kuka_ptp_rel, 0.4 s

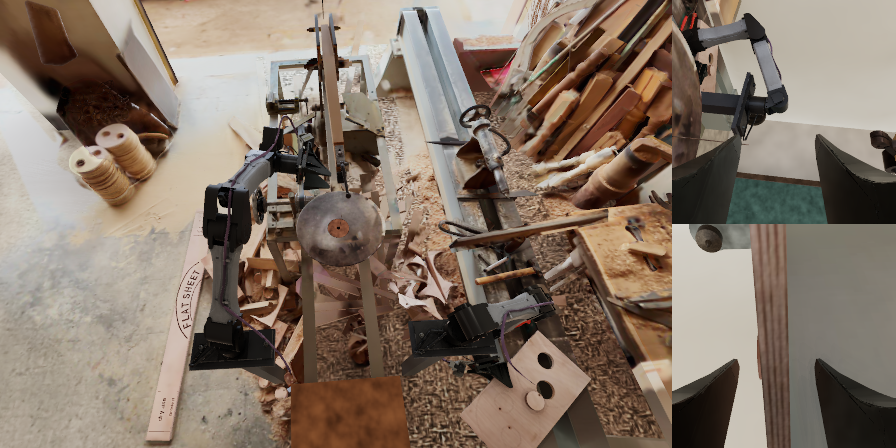R joints -74 204 94 -48 84 -111, -116 -520 -209, -98 -17 -4, 5 0 -100, 56. L joints -13 137 109 -24 82 -40, 431 25 231, -14 -98 -10, 1 -11 99, 56. Camera -182 10 1052, 49 -1 -87, -5 -100 -2

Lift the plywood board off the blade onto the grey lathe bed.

R: PTP_REL {A1 5.68, A2 0.27, A3 0.71, A4 -5.05, A5 -6.01, A6 4.77}
R: GRIP(56.0)
L: GRIP(55.6)
